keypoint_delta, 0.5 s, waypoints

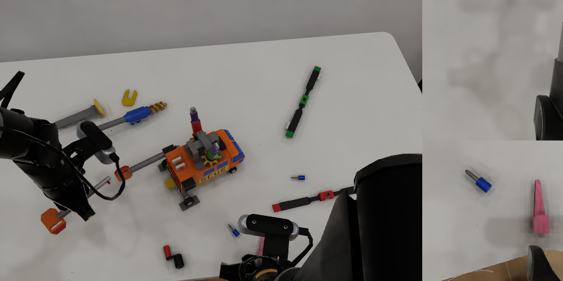R 89 662 145, 5 90 43, 99 2 -16, 27. L -237 626 250, 0 100 0, 70 0 -72, 11. Camera 718, 0 86 51, 100 0 0

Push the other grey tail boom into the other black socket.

R500500500504500499495500501 L604513491488501506512501496
